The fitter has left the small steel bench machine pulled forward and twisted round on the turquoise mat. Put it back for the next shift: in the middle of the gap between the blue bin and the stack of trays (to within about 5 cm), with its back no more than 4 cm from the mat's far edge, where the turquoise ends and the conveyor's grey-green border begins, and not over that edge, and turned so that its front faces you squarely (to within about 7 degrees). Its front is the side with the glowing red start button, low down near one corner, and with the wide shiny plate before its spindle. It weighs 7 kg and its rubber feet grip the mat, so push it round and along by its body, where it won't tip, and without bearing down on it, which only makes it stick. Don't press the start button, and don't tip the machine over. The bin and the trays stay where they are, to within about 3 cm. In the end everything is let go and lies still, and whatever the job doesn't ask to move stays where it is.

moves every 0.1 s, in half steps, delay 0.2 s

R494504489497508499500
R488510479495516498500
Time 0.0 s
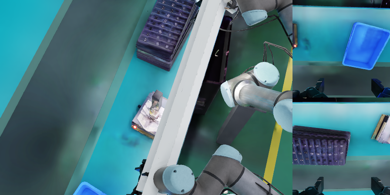C566 R546809480454587515466498406088 L484813309456589513469499405087

R475520454490534495500
R465532430485550493500
R452542404478568491500
R443550384475582490500
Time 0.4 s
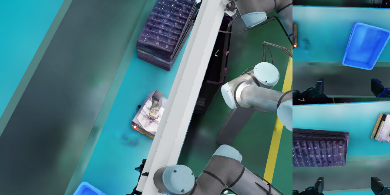C566 R544810477456588516460496408088 L484813309456589513469499405087

R436556372473590488494
R431558363473596488494
R427560358473600488491
R425558352470604487490
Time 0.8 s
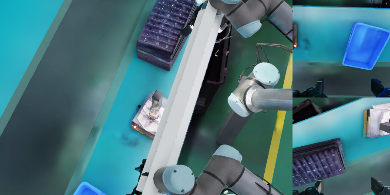C566 R538817463467593518431489429088 L484813309456589513469499405087

R424560349470606487492
R425562344469606485495
R425564344469608485495
R425564344469606485500
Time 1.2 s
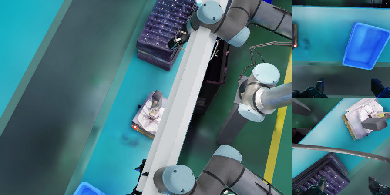C566 R530823449477596518410487458079 L484813309456589513469499405087

R427564345469606485495
R429562349469604485500
R434558360472594486495
R439552373475586488500
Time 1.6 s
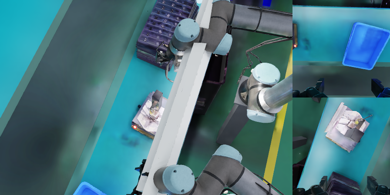C566 R520831428492599511401491509075 L484813309456589513469499405087

R453540400480568490500
R463530424485552493500
R476520449490534495500
R485512469492520496500
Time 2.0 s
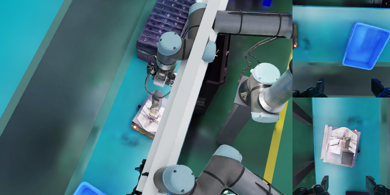C566 R514837416498600503408497539071 L484813309456589513469499405087

R492506484496510499500
R497502491
R499502496
hold
